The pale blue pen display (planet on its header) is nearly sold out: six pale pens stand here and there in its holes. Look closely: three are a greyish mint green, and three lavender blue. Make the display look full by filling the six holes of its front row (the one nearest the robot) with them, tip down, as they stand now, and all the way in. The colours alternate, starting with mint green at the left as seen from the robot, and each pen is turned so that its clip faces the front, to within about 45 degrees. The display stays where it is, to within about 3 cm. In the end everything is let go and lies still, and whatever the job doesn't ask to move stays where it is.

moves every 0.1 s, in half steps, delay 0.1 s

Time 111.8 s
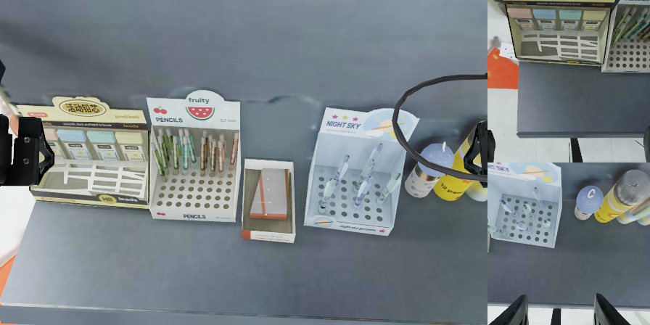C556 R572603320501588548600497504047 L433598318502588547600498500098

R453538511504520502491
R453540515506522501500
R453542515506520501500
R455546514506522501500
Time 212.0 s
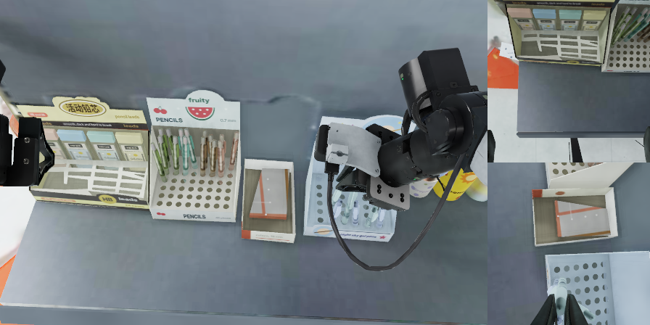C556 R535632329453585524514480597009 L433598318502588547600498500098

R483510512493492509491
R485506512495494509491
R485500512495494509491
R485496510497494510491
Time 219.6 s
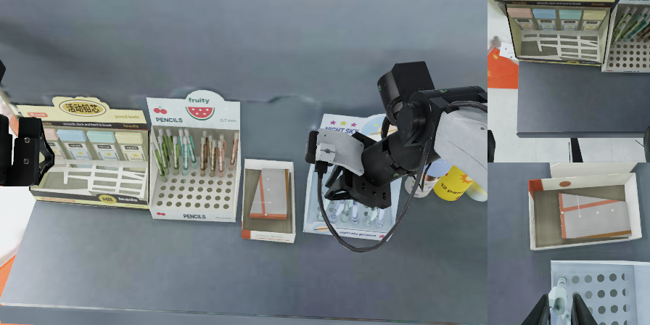C556 R534646334450586512513494599017 L433598318502588547600498500098

R503422486522500502500
R503426488516508502522
R503444490506516503522
R506456483496526504511
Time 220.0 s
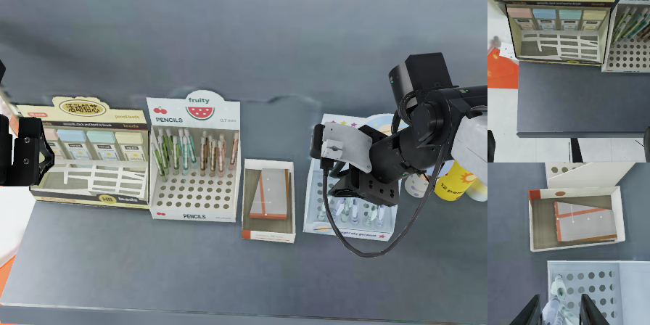C556 R534639333449584518514487598028 L433598318502588547600498500098

R512456475492534505500
R515454468492538503500
R515460468492538503500
R513470473494534503500
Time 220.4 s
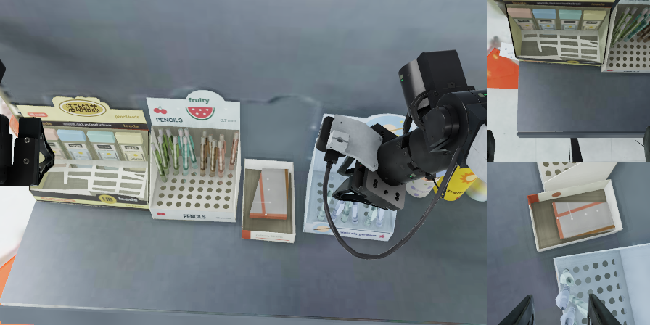C556 R536634330451584523529491595039 L433598318502588547600498500098

R514476475494530503500
R512478477494528501500
R510478479494526501500
R510480479496524500500
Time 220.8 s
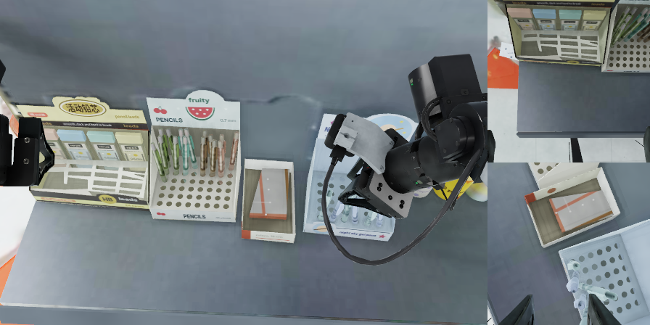C556 R537632327454585527542494591039 L433598318502588547600498500098

R510482481494530501500
R510482481494536501500
R507482485496528500500
R501484488498518500500
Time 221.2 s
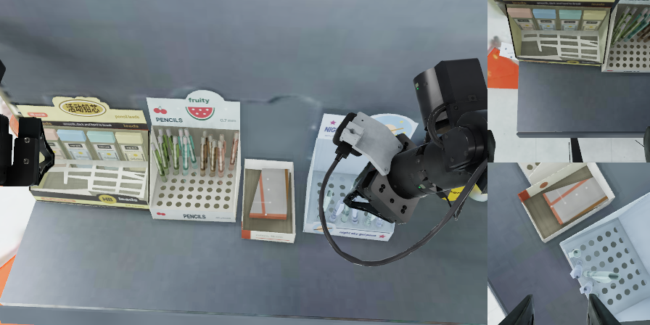C556 R539631325458586530556498583039 L433598318502588547600498500098

R499484492500508500500
R497486492
R497484492
R495484492
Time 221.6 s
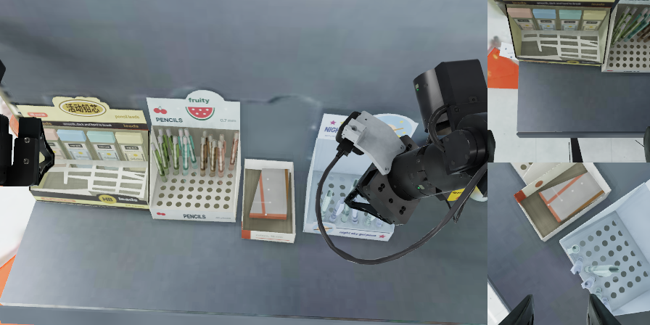C556 R540631325460587530560500580039 L433598318502588547600498500098

R497484494
R498486496
R500490500
R498494500
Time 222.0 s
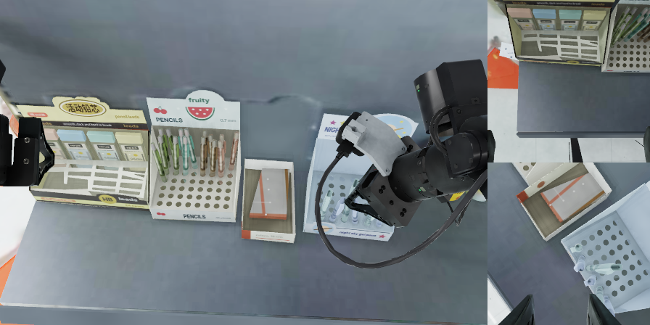C556 R539630324460586531560499580039 L433598318502588547600498500098

R498496502
R498496502
R500496502
R500496502
R500496502
R500496502
R500496502
R500496502
R500496502
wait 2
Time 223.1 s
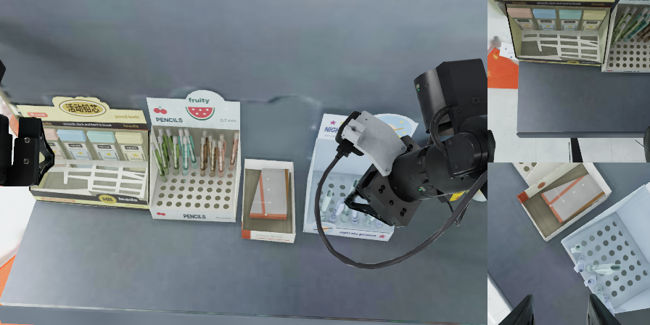C556 R539629324460586531560499580039 L433598318502588547600498500098

hold
hold
hold
hold
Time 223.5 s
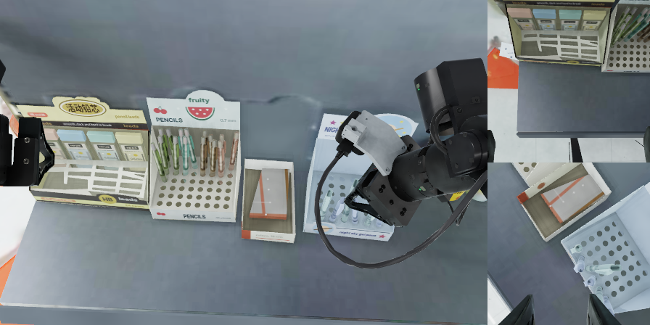C556 R539629324460586531560499580039 L433598318502588547600498500098

hold
hold
hold
hold
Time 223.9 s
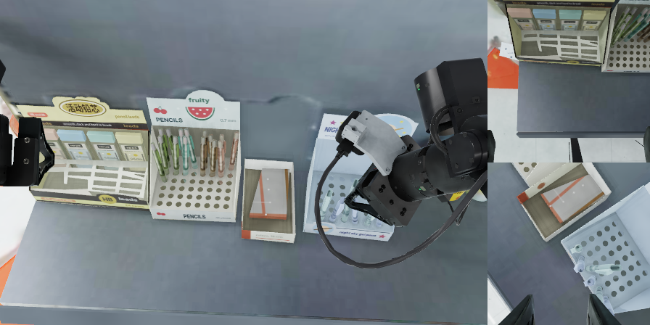C556 R539629324460586531560499580039 L433598318502588547600498500098

hold
hold
hold
hold
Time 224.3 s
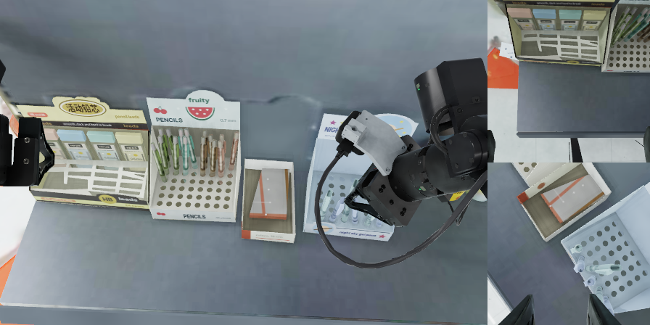C556 R539629324460586531560499580039 L433598318502588547600498500098

done
